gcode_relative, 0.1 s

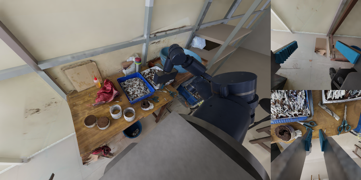R 379 -513 134, 0 0 -100, -28 -96 0, 16. L 414 424 -108, 72 -1 -69, 0 -100 1, 92. Base. Head -38 50. Camera 139 -50 656, 51 -41 -76, -62 -78 1

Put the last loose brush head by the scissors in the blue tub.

T1 G91 G1 X-0.4 Y0.1 Z-1.6 A0.1 B-0.2 C-0.2 S16.4
